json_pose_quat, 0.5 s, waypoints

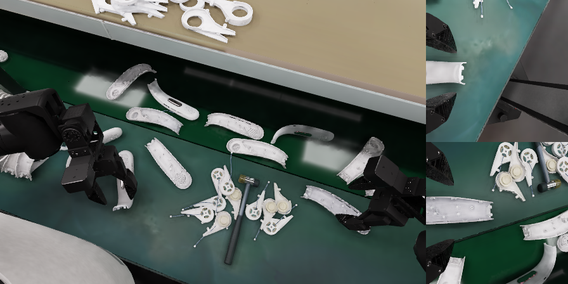R 378 -490 81, 9 33 -94, 97 -26 0, 84. L 186 79 78, -43 -25 -87, -50 86 0, 63. Camera 146 -204 759, 38 13 -91, 33 -95 0
{"right": {"position": [0.378, -0.490, 0.081], "rotation": [0.105, -0.780, -0.601, -0.141], "gripper": 0.084}, "left": {"position": [0.186, 0.079, 0.078], "rotation": [0.246, 0.253, -0.933, 0.068], "gripper": 0.063}}

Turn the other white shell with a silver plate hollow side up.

{"left": {"position": [0.186, 0.080, 0.026], "rotation": [0.247, 0.253, -0.933, 0.068]}}
